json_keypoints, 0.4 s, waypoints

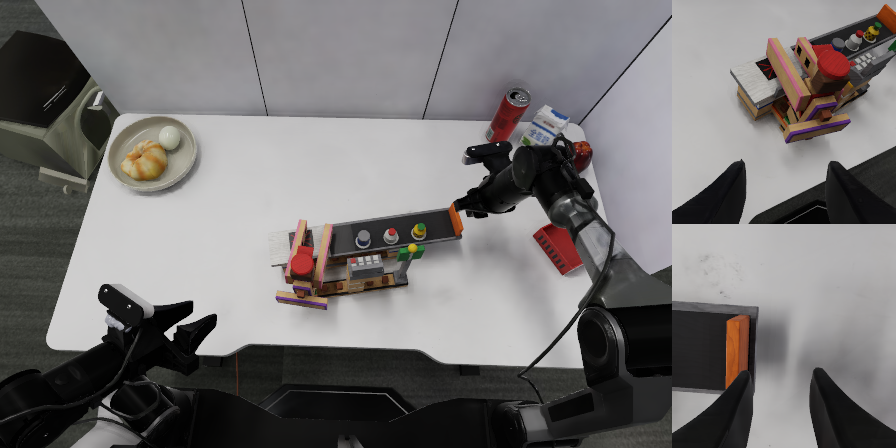R 371 -249 151, 19 9 -98, 28 -96 -3, 28. L 122 212 261, 60 -48 -64, -43 -87 25, 40. Camera 2 0 859, 42 3 -91, 4 -100 -1
{"right": {"points": [348.0, -259.4, 268.1, 364.5, -225.8, 151.7, 377.8, -271.6, 150.1]}, "left": {"points": [49.8, 269.8, 337.4, 109.5, 186.0, 268.7, 135.3, 238.3, 253.6]}}

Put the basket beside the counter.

{"right": {"points": [316.4, -420.8, 202.5, 337.4, -380.6, 89.3, 357.0, -419.8, 87.5]}, "left": {"points": [50.1, 270.0, 337.5, 109.9, 186.4, 268.7, 135.4, 238.5, 253.7]}}
